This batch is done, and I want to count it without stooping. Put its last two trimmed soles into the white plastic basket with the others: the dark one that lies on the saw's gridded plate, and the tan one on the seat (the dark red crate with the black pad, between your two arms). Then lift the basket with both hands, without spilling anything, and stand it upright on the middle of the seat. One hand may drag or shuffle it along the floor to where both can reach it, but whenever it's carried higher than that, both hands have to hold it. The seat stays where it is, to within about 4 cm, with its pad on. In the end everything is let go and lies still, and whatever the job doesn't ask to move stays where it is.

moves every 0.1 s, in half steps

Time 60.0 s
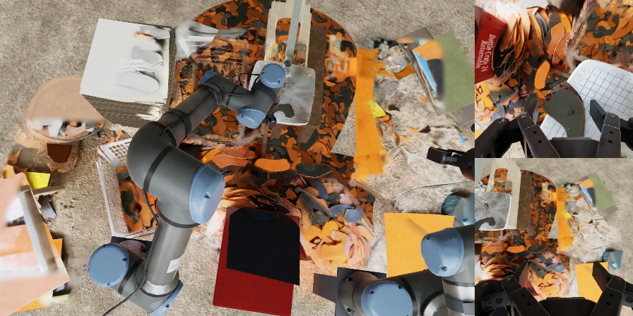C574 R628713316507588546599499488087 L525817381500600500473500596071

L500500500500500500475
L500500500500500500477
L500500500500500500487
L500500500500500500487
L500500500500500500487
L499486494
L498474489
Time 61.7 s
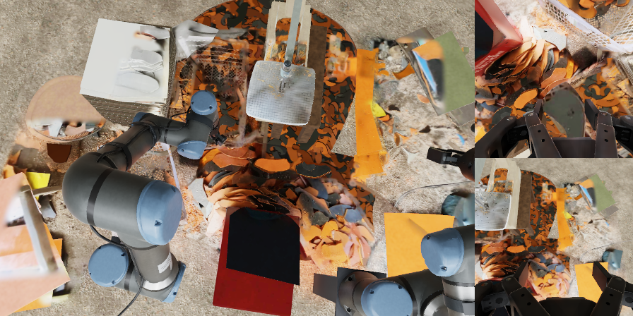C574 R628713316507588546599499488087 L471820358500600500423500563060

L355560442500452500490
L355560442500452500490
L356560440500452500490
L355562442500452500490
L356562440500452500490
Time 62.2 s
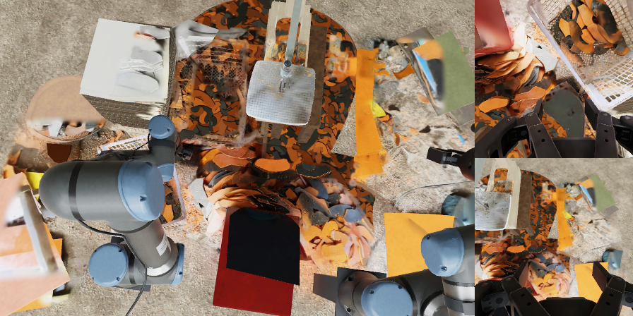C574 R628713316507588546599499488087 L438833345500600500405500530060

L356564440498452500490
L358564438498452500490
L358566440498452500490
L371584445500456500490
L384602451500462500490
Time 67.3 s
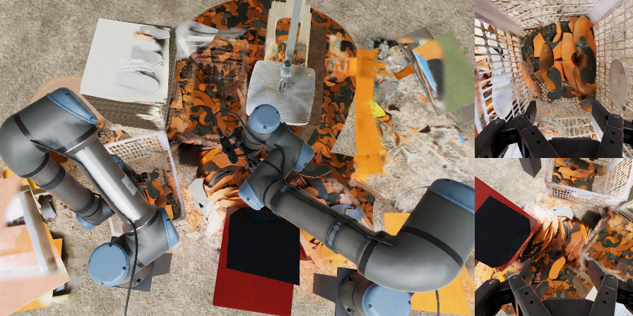C574 R502790333483598494453497588078 L393870325500600499402500482077

R387608519505436497495 L454468467500496498493
R385608518507434497491 L449482464500496498490
R385608518506434499495 L447488463500496498500
R385608518507434497492 L447496461500494498494
R386608521505434497500 L450498460
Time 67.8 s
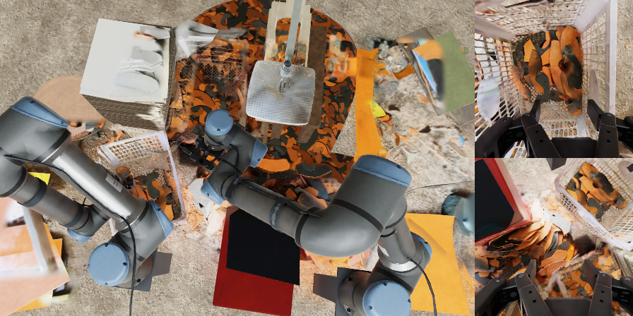C574 R473817337489599491413494549067 L381865316502600500402502478065

R389608519505434497492 L449500462500496498493
R389610519505434497495 L449500462
R389610517507436497491 L447500461500496498492
R387610517507436497495 L450500460500496498495
R395612517505440497492 L451508464500494498494
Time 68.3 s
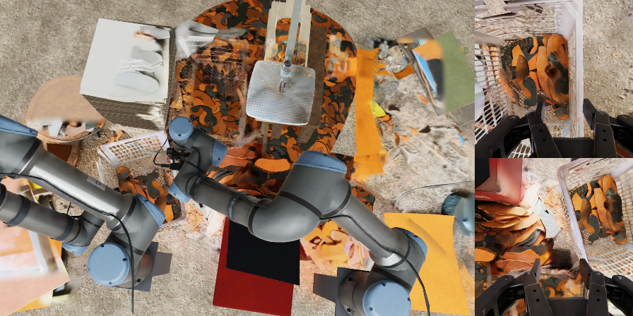C574 R447842342495600492400495499056 L368866307503600500403503475055

R402612514503446497500 L456514467
R422610509503460497500 L466526480
R436608504502472499500 L474532488
R455602500502486499500 L484534496
R466596498 L490528498
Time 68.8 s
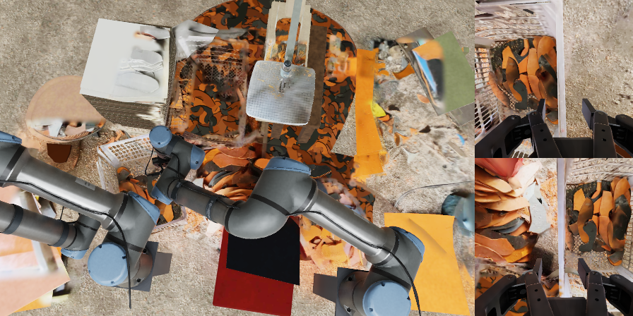C574 R432864344498600493404496474052 L362871304504600500404504474053

R479570495 L496518499
R484550496 L496512499
R492522498 L498506500
R496512499
hold
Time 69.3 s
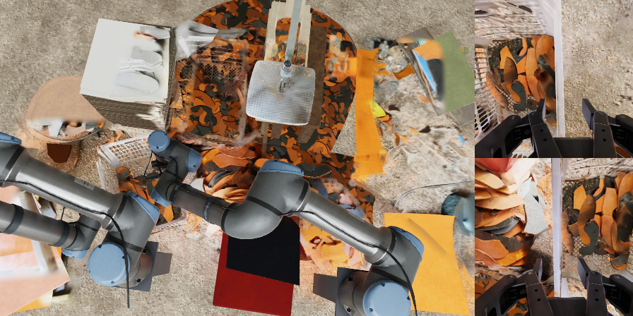C574 R429874344499600493404497473052 L361874304504600500404504474053

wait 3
R500512500498500501500 L507508497500496502500
R500524500497498503500 L515516497499494504500
R499548498497498503489 L515540497499496504488
R500564498499498504489 L511558498500500502488
R500562498500500502484 L504558499500500500484
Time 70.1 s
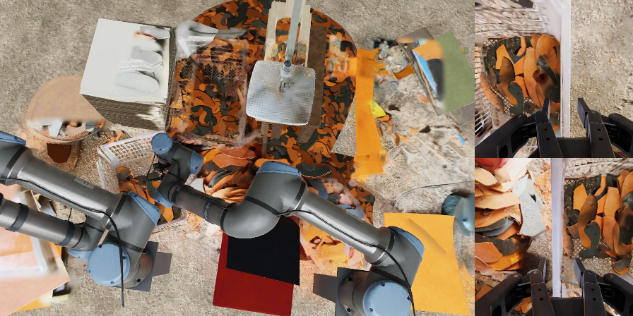C574 R428881343497600492404495472042 L363880303501600500404501472041

R500546498500500500494 L504542499
R500520500500500500460 L500518500500500500460
R500508500500500500463 L500508500500500500463
R500500498500500500464 L500500500500500500465
R498496501500500500479 L500498500500500500481
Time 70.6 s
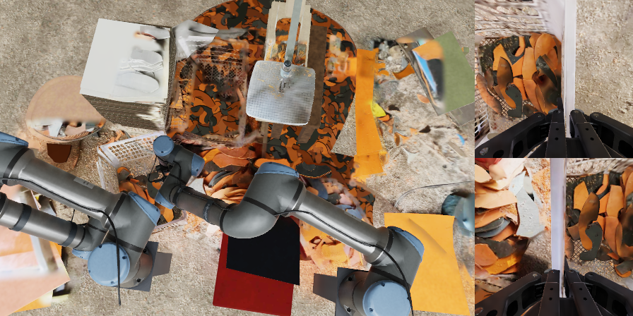C574 R428887343496600492404494472006 L364885303502600500404502471006

R504498501500500498494 L500498500500500500494
R504498501500500500494 L500498500500500500494
R504500501500500500494 L500498500500500500494
hold
hold
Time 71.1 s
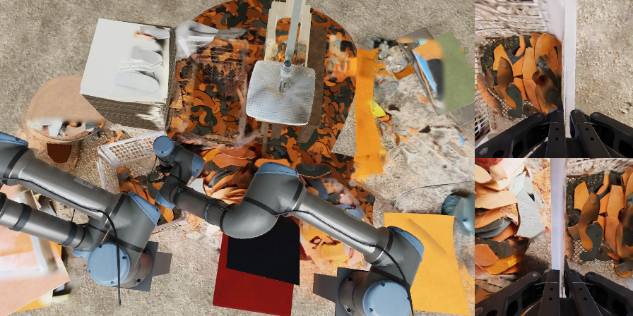C574 R428887342496600492404494472006 L364885303502600500404502471006

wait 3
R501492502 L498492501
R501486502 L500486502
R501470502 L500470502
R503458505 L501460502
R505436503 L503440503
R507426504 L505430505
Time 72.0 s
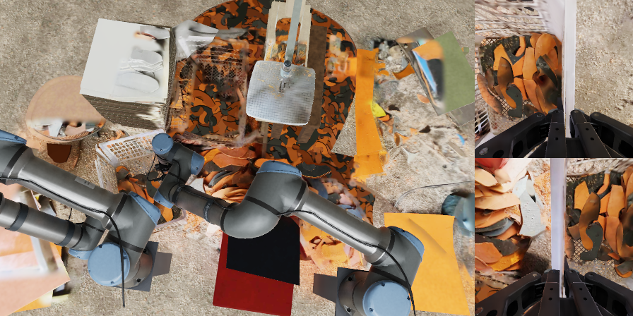C574 R429879343496600492404494472006 L364877303502600500404502471006

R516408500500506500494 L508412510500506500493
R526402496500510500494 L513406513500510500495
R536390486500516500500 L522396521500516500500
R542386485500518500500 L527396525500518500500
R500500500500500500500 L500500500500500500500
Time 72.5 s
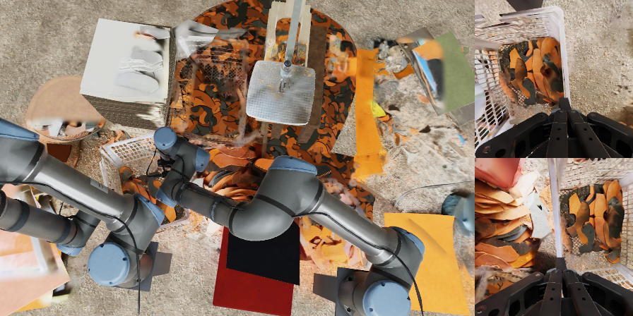C574 R436858340496600492402495481000 L368856307502600499402501480000

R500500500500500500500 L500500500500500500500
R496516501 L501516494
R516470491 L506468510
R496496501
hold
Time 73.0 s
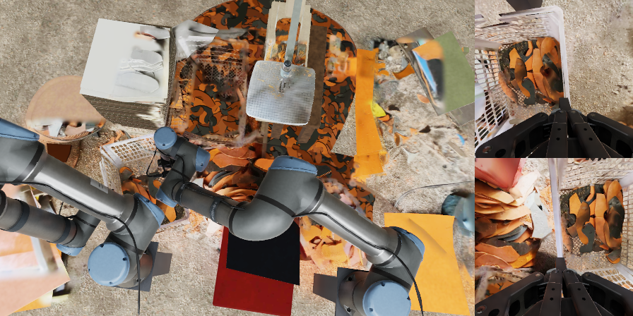C574 R436859341497600492402495481000 L368857307502600499402502479000

hold
hold
R497506503500498500540 L500508498500498500540
R495514505500496500540 L499516496500498500540
R489532512500492500540 L497536493500494500540
R488546518500490500540 L494550490500490500538
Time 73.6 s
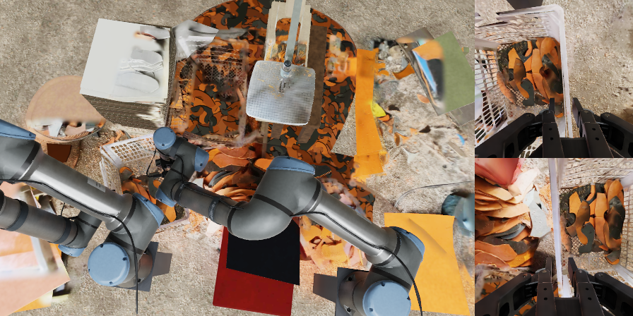C574 R434861341497600492403495478025 L368860306502600499402502478027

R484556523501488502527 L493560488500488500526
R484556523501488502515 L493558486500488500513
R488542518501492502500 L494544490500492500500
R491530512500494500500 L497532493500494500500
R499514506 L499514498
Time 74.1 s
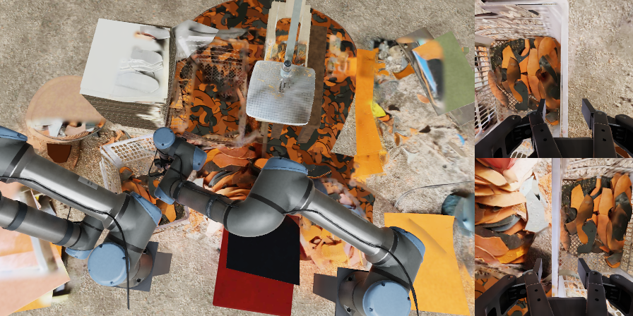C574 R431872345496600493405494471052 L367871303502600499404502471052

R501506504 L498506500
L498500501
hold
hold
hold
R503514497 L498512501
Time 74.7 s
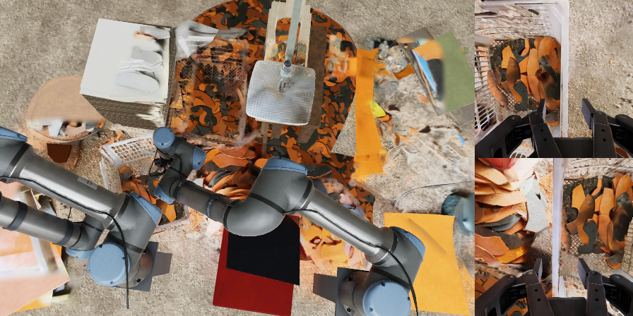C574 R431873346496600493405494470052 L366872303502600499405502470052

R503528495500502498500 L499526504501500502500
R502556492500502498490 L501552502501502502489
R500572492500502500490 L503568503500502500489
R497566493500500500484 L502564500500502500485
R496550493500500500494 L502548500500500500495
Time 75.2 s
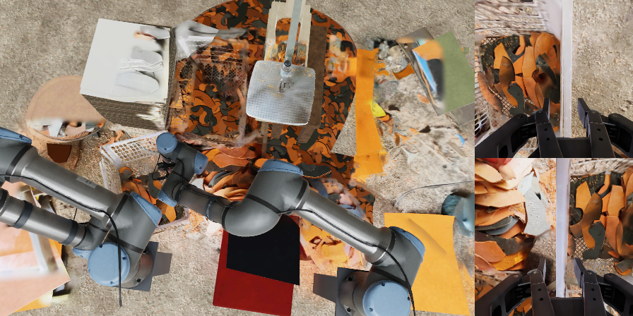C574 R432885345497600493404495471040 L366883304501600500404501471039

R495524497500500500460 L502522499500500500460
R499512496500500500463 L502508500500500498463
R498500500500500502463 L502500500500500498465
R498500500500500502474 L500498500500500500481
R500498502500500500489 L499498498500500502494
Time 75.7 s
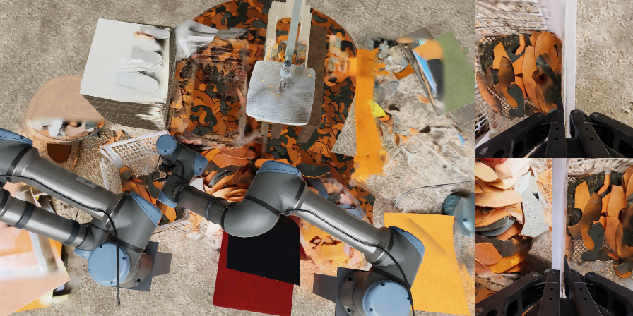C574 R431887344496600492405494471006 L367885304502600500404502471006

R503498505500500498494 L498498500500500502494
R503500505500500498494 L498500500500500500494
R503500505500500500494
R503502503
R503502503 L496498501
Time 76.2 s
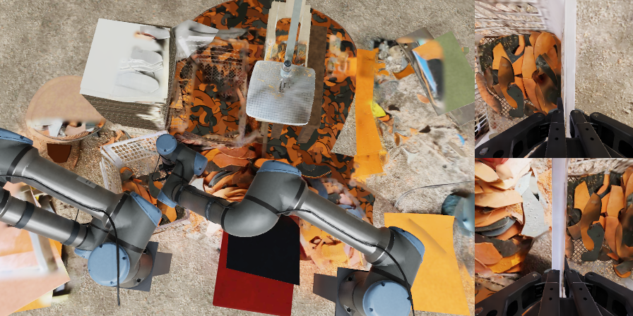C574 R431887344497600492405494471006 L367885304502600500404502471006

R503500503 L496498501
R501500504 L496498501
R503500505 L496500499
R501500504 L496498501
R503502503
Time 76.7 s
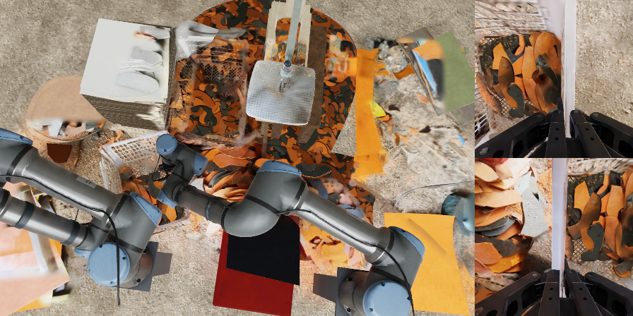C574 R431887344496600492405494471006 L367885304502600500404502471006

R503502503
R503502503
R503502503
R503496503 L498494500
R503490503 L500488500
R503472503 L500472500
R503460505 L500460502
R505440503 L501440502
R507428504500502498494 L503430505
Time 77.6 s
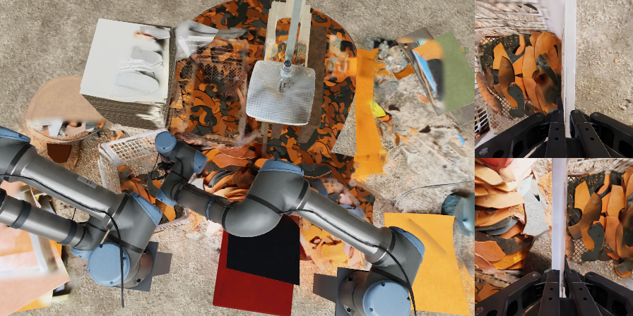C574 R431880344496600492405494471006 L367879304502600500404502471006

R519412498500506498494 L508414508500504502494
R526404494500510498494 L511408513500510500494
R540394487500516500494 L520396519500516500494
R543388483502520500494 L521394523500518500494
R552386481500522500494 L527390527500520500494
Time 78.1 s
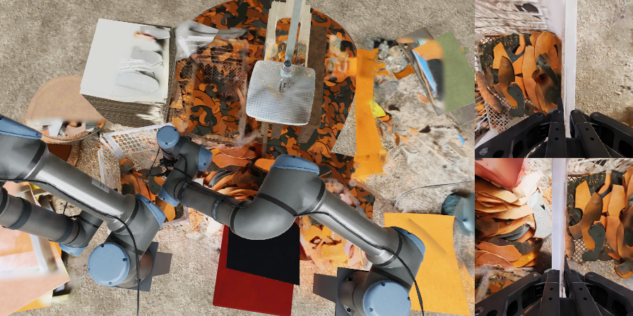C574 R439856341497600492402495481006 L371855308502600499402502480006

R550388479500522500494 L529392527500520500494
R557390476500520500494 L537394525500522500494
R564394474500520498494 L546400525500520500494
R570400473500518500494 L555406521500520500494
R576406474500518500494 L561412518500518500494
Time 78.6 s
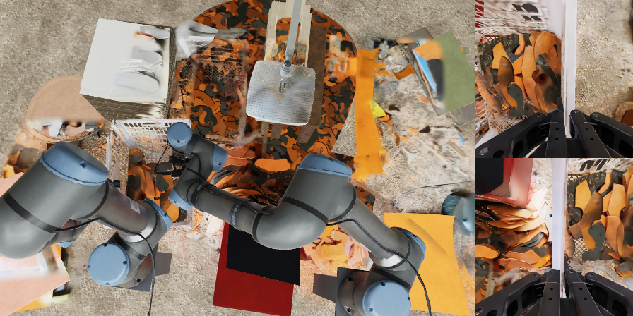C574 R452835336497600492400496495006 L380834312503600498400503495006

R582414472500518500494 L573418515500516500494
R586420473502516500494 L579424512500516500494
R593428472502514500494 L586432510500514500494
R597432471501512502494 L591438507500514500494
R600440474500512502494 L598446502502510500494
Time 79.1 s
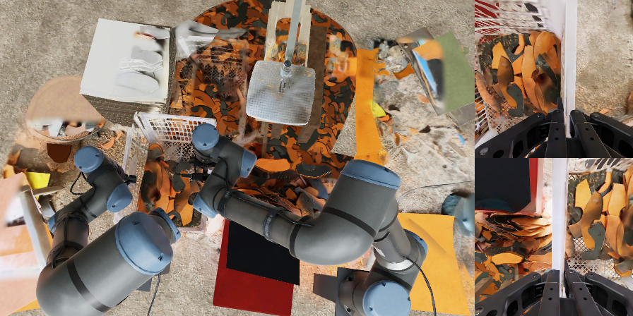C574 R475817328496600493400497508006 L401816315503600497400503508006

R602446474500510502494 L601450499502508500494
R606456477500506500494 L607458492
R607462480 L609464490
R611472483 L613474483
R610476485501498502494 L615480482
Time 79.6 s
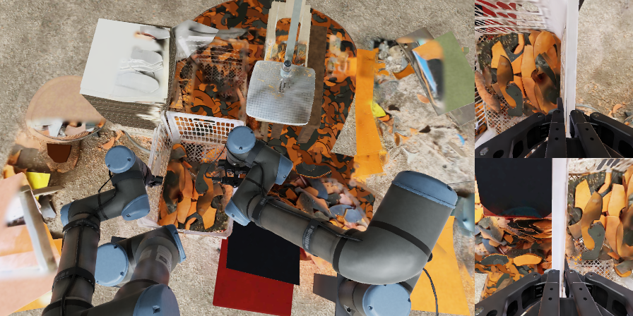C574 R500808323496600493401497511006 L426808312502600498401503511006

R609484480501496502494 L616486469500496500494
R608486476501494502494 L616490461500494500494
R601490462500492500494 L610494441500490500494
R595490452500490500494 L606496430502490500494
R582494439500490502494 L594498413500490500494
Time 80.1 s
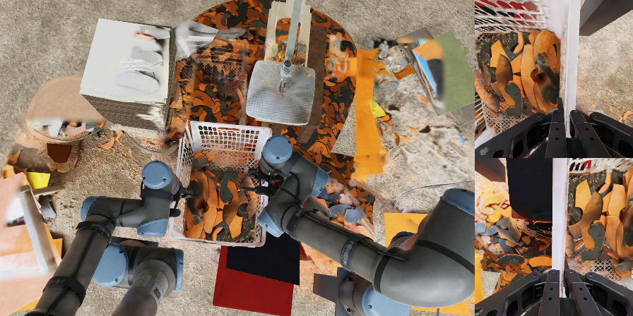C574 R524806314497600493400497506006 L451806300502600498400502504006

R576496429501490502494 L588500403500490498494
R561498422501488502494 L576502392500490498494
R555500414502488500494 L570504385500490498494
R547502412500488502494 L564504383500490500494
R543502411500488502494 L562504383500488500494
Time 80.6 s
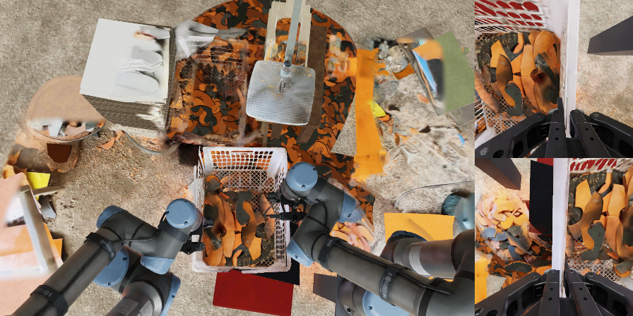C574 R539807296498600492400497497006 L467807275502600498400502496006

R543502411500488502494 L564504383500488498494
R542500409500488502494 L564506383500488498494
R542502409500490502494 L563506387500490498494
R541504411500490502494 L563506389500490498494
R533518421501492502494 L553518405500492498494
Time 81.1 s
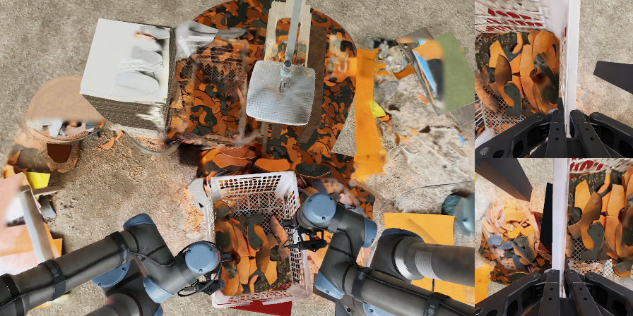C574 R550808276498600492401497488006 L480809248503600498401502487006

R526528432501494502494 L545530420
R514540448 L529540445
R508540459 L522542458
R500538473 L514538476
R498532483 L512532484
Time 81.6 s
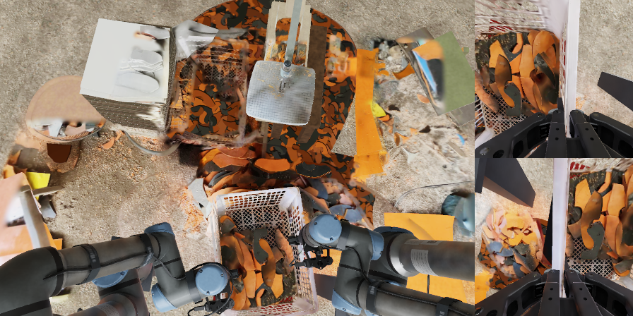C574 R555818265499600493401498486006 L485818237503600498401502486006

R494522492 L507522496
R493514496 L507516497
R492506498 L504506501
R492500498 L504502501
R492496498 L505498503
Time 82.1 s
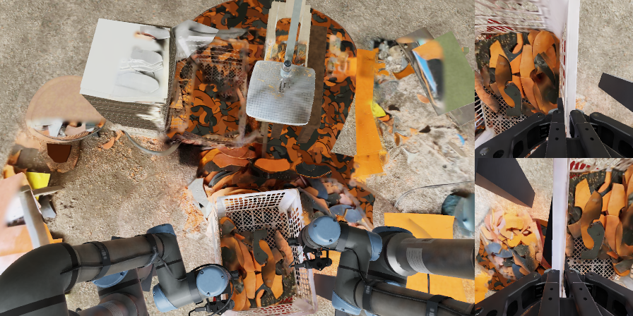C574 R555821265498600493401497486006 L485821236503600498401502486006

R492496498 L506498501
R492498500 L506498501
R492498500 L506498501
R492496500 L505498503
R492496500 L505496503
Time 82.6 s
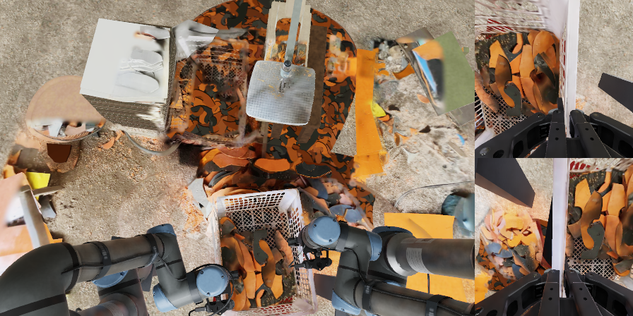C574 R555821265498600493401498486006 L485822236503600498401502486006

R492496500 L505496503
R492496500 L506496501
R492496500 L506498501
R492496500 L506498501
R492498498 L505500503
R492500498 L505500503
R492500498 L505500503
R492500500 L506500501
R492500500 L506502501
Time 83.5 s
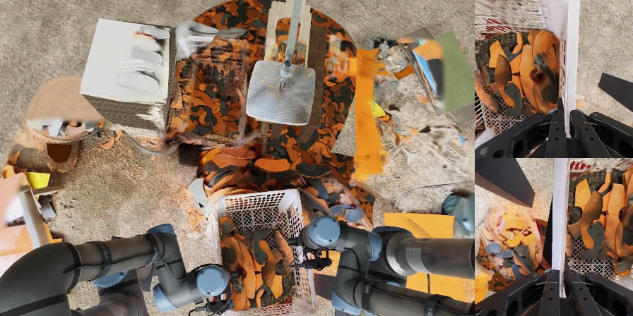C574 R555821265499600493401498486006 L485822236502600498401502486006

R492500500 L506502501
R492500500 L505502503
R492502500 L505502503
R492500500 L505500503
R492500500 L506500501
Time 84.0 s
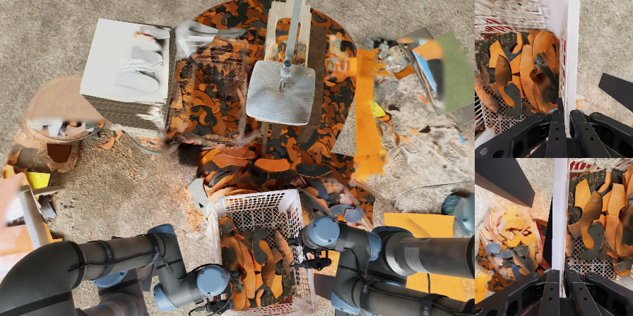C574 R555822265499600493401498486006 L485823236502600498401502486006

R492500500 L506502501
R492500498 L506502501
R492500498 L505502503
R492500498 L505502503
R492500500 L505500503
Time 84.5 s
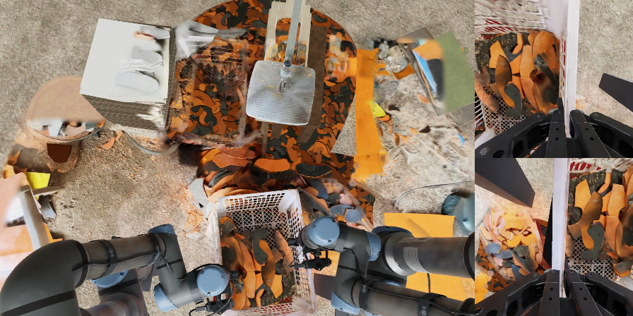C574 R555823265499600493401498486006 L485824236503600498401502486006

R492500500 L505500503
R500500500500500500494 L500500500
hold
L498498500
hold
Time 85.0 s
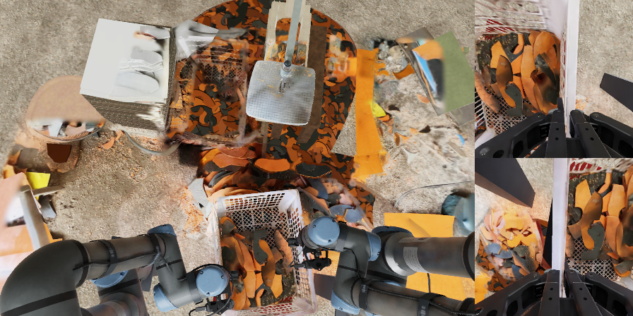C574 R555823265499600493401498487006 L485824236503600498401503486006

hold
hold
hold
R500500500500500500540 L498500500500500502540
R500500500500500500540 L498500500500500502540
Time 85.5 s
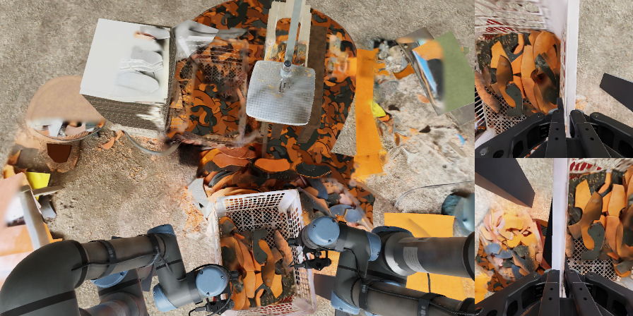C574 R555823265499600493401498486011 L485824236503600498401503486012

R500498500500500500540 L498498500500500502540
R500498500500500500540 L500498500500500500540
R500488500500500500532 L500488500500500500530
R500480500500500500519 L500480500500500500518
R498452501500500500507 L502452500500500500505
